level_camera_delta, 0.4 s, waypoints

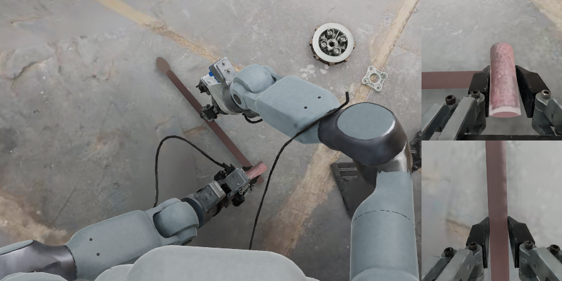R -14 1427 365, -36 93 3, 74 27 61, 20. L 107 1406 208, 62 64 46, 62 -2 -79, 26. Camera 1442, 0 98 20, 100 0 0

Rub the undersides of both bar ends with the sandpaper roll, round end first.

R502501501500500499480 L474507523500498503474
